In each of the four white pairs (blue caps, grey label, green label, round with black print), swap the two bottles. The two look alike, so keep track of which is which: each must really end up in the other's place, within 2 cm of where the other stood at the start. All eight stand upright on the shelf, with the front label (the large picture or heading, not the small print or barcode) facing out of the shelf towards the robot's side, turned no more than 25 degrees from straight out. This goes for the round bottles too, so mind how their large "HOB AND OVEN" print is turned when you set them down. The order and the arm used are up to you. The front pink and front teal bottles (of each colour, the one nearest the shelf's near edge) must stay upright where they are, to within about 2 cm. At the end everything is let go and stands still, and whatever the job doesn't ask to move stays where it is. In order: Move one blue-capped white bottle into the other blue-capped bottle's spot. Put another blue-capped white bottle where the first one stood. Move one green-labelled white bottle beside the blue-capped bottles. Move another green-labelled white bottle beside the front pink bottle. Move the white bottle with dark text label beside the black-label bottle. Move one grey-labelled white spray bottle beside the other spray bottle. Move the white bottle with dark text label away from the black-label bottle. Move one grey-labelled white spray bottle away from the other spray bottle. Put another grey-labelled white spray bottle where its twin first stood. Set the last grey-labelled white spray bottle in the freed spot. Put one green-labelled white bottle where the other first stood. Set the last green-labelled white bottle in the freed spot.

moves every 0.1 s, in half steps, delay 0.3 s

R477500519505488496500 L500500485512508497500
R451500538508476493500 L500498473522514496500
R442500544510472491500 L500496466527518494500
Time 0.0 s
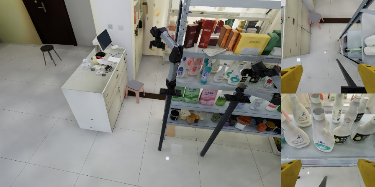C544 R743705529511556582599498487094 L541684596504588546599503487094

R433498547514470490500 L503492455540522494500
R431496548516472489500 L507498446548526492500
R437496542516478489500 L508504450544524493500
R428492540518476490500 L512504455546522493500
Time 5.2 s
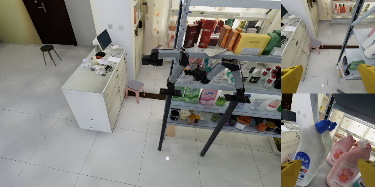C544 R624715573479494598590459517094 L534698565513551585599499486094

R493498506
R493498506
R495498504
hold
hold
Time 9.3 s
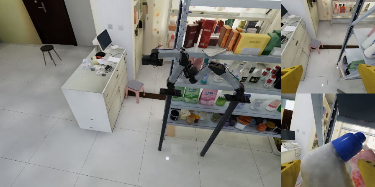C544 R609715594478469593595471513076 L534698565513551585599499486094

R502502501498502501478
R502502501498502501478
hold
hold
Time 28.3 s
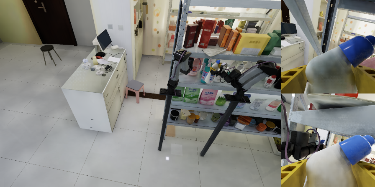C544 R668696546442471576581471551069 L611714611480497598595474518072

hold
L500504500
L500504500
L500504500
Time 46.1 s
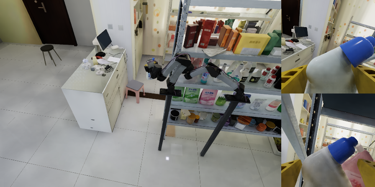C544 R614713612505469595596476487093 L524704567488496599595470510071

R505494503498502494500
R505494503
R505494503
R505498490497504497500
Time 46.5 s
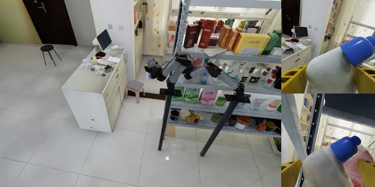C544 R613713612505470595595473487093 L524704567488496599595470510071

R506502477
R507502469
R508494462
R506486458500504508500
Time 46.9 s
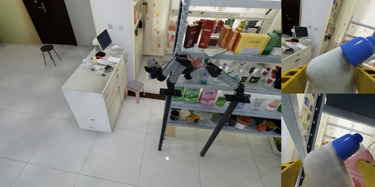C544 R614716612504471596594469487093 L524704567488496599595470510071

R508484458501504512500
R517482451492504515500
R523484445482504516500
R532476440480506516500
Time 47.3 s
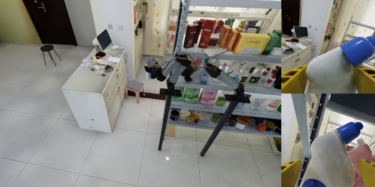C544 R612720606503473596593467488093 L524704567488496599595470510071

R532452445485506521500
R529446452490506524500
R526458469493506519500
R524468476496504514500
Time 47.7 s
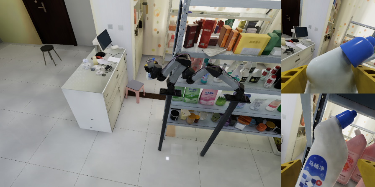C544 R615723597503482598593465491093 L524704567488496599595470510071

R523470479497504509500
R520466477498502509500
R516456476499502511500
R514452477500500513500
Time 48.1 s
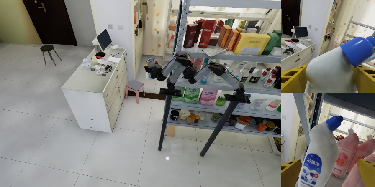C544 R617722593505486599594467491093 L524704567488496599595470510071

R517452478500500513500
R517456480499502511500
R514460485501502510500
R511464488501502510500
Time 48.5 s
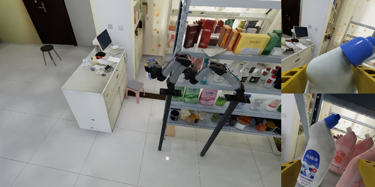C544 R619721590504487599594467492093 L524704567488496599595470510071

R510466493501502510500
R511464495501502510500
R511462495501504510500
R511462495501504510500
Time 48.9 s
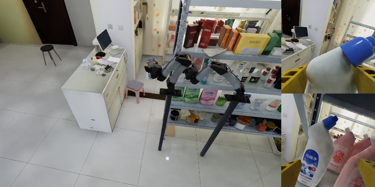C544 R619721589503487599594467493093 L524704567488496599595470510071

R509466495503502510500
R505480496502500506500
R501496498
R501506498
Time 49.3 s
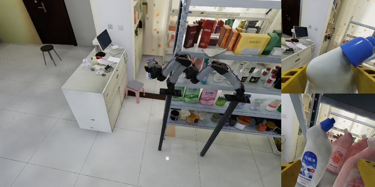C544 R620717589505487599595470491093 L524704567488496599595470510071

R500506500
R500504500
hold
hold
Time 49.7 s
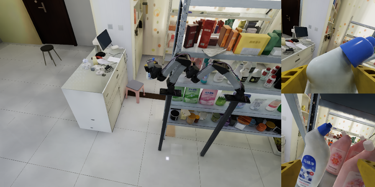C544 R620716588505487599595471491093 L524704567488496599595470510071

R515504475495502504500
R531504449490502507500
R535500442488502508500
R538484437488502510500
R544482439488502510500
R553494438488502503500
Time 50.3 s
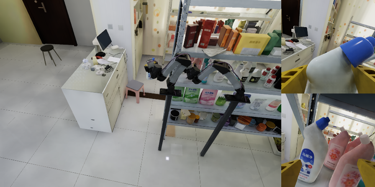C544 R624718582505491599595470493093 L524704567488496599595470510071

R557500437488500501500
R557502437490498501500
R559502439490498501500
R563500444490498503500
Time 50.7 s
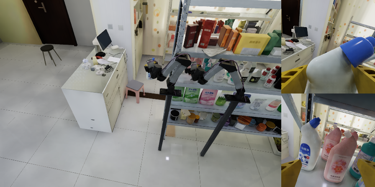C544 R631715571503496600597475496093 L524704567488496599595470510071

R568502447491498505500
R569506450491498505500
R572512454492496507500 L504502505501494496490
R575518457492496507500 L507504510502490491490
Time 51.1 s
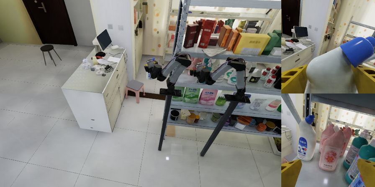C544 R641713561499500600597477501093 L524704567488496599595470510071

R566520468493498506500 L507504510501486489490
R569522471494496508500 L512502511501486489490
R575526471493494511500 L510500512499484490490
R562524477493496506500 L507502508500486492490
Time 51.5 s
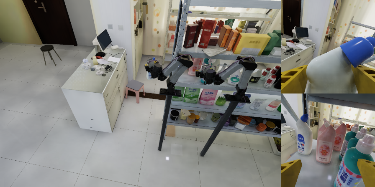C544 R652713553494504600599484506093 L526702568486496599595471512071

R561514480491494513500 L509488508499486496490
R563512479491490517500 L509476508499484498490
R552518485493492511500 L517462509501482502490
R529516491495496504500 L526450511500482506490
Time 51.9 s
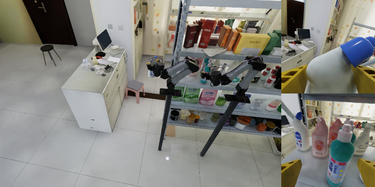C544 R662714549491506599599494510093 L529700570481496598594470517071

R503516497496498495500 L525448507500480506490
R498518499499498490500 L524452503499478504490
R498514499499498490500 L526456496499476502490
R498512501499500490500 L527456492499472502490
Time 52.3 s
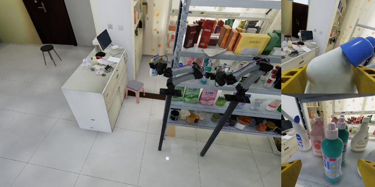C544 R669714547487508599599503513093 L535694572475494597594473523071

R500510500500500492500 L535450483499472504490
R500506500500500494500 L539440476500472506490
L544434466502474508490
L545430462503478510490
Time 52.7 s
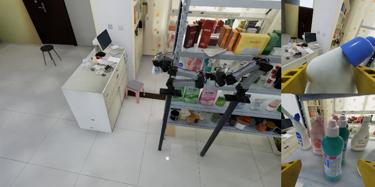C544 R669716547487509599599500513093 L542689572467495594592474531071

L527444465503482510490
L523448464505486509490
L518448463505488511490
L530440466508496514490
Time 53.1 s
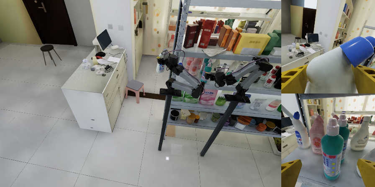C544 R669716547487509599599500513093 L552683570464496593591475534071

L531432470513502515490
L524442474512502513490
L520456482509504510490
L521466487507506508490
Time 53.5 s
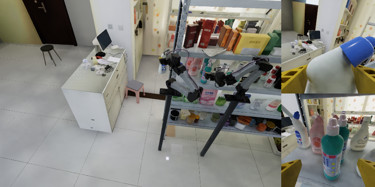C544 R669716547487509599599499514093 L554682566461501592589475538071

L524466489507508508490
L526462488509510508490
L528458490509512510490
L529456491511512509490
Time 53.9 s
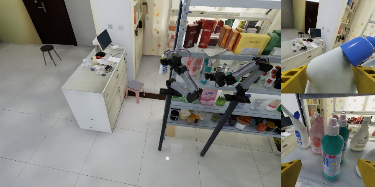C544 R669716547487509599599499514093 L555685565460507591588474540071

L525452493514512511490
L521450494516508512490
L519444494517508514490
L517440495519508513490
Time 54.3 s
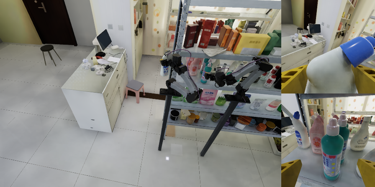C544 R669716547487509599599499514093 L556687564462512592588473540071

L515440495519508515490
L515440495519508515490
L514444498519506513490
L510452499516504512490
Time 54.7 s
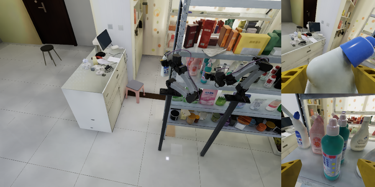C544 R669716547487509599599499514093 L557688563463513592588473539071

L504462501514502511490
L502472501511502507490
L500482500507500504490
L500492500
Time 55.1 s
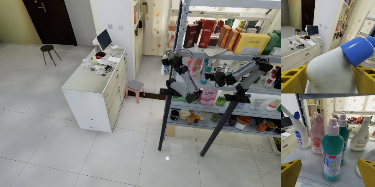C544 R669716547487509599599499514093 L559683563465507593590475536071

hold
hold
L496504501
L506508492493502498490
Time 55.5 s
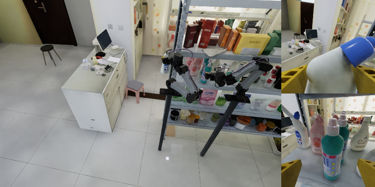C544 R669716547487509599599499514093 L559680563466502594591476534071

L515512481487506500490
L532506474485518500490
L539506470485526500490
L535508469485526500490
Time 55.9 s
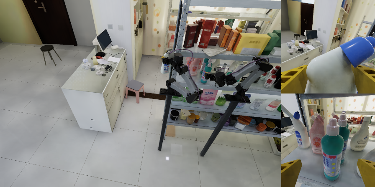C544 R669716547487509599599499514093 L560679563467502594592477532071

L529512471485524500490
L533514478485528498490
L544516481486538496490
L552518485486544496490
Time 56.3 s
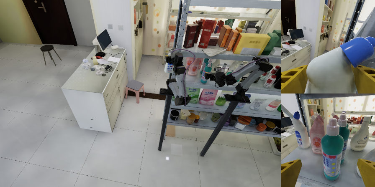C544 R669716547487509599599499514093 L571675559491502600597478510071

L555520488486546494490
L554528492486546494490
L557534494484546494490
L560544497482546495490
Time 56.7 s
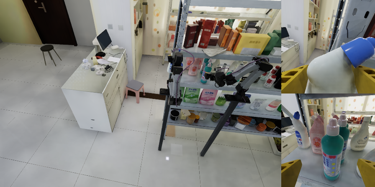C544 R669716547487509599599499514093 L579673555514502599596477487070

L561552501479544498490
L561556503479544498490
L565552500480546497490
L563548500482544497490
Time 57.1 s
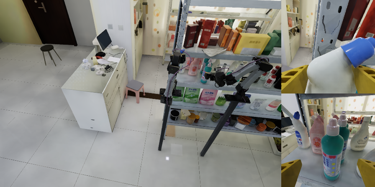C544 R669716547487509599599499514093 L587674553538503592589473464070

L559544501484538494490
L556544506488532495490
L551544512488524495490
L546544515493516496490
